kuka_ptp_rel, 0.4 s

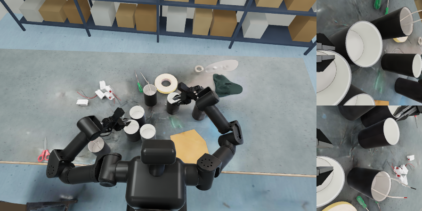R joints -60 -42 42 -104 -20 54 73, 500 -98 204, 5 71 -71, 100 -8 0, 33. L joints 10 68 25 -145 77 69 -9, 352 214 159, 46 -54 -71, -76 -65 0, 10. Camera -139 -14 1281, 49 2 -87, 5 -100 0

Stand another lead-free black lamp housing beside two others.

R: PTP_REL {A1 1.50, A2 0.50, A3 0.39, A4 0.79, A5 0.66, A6 -1.62, A7 -0.95}
R: GRIP(32.2)
L: PTP_REL {A1 0.23, A2 -0.12, A3 0.23, A4 -0.05, A5 0.06, A6 0.00, A7 -0.05}
L: GRIP(28.9)
